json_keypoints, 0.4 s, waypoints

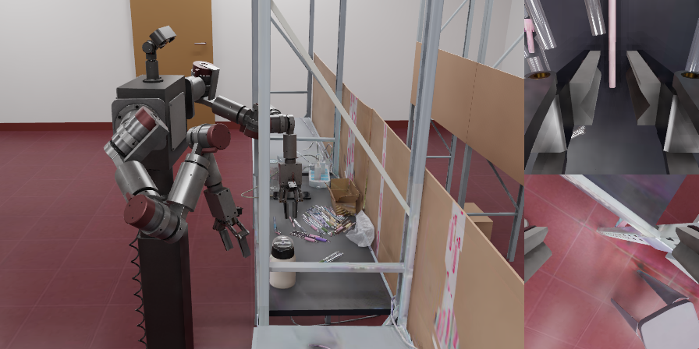R 313 -471 136, 30 -1 -95, 63 -75 21, 82. L 431 62 22, 4 -14 -99, -97 -25 0, 19. Camera 519 -1775 855, -10 93 -34, 99 11 0
{"right": {"points": [277.2, -469.1, 250.7, 280.9, -432.6, 125.6, 345.3, -509.0, 146.8]}, "left": {"points": [427.1, 79.3, 141.1, 412.5, 57.6, 22.4, 450.3, 67.3, 22.3]}}

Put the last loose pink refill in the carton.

{"right": {"points": [277.1, -469.4, 250.6, 280.7, -432.8, 125.5, 345.3, -509.0, 146.8]}, "left": {"points": [427.1, 79.8, 134.8, 421.6, 60.6, 16.1, 441.0, 65.7, 16.1]}}
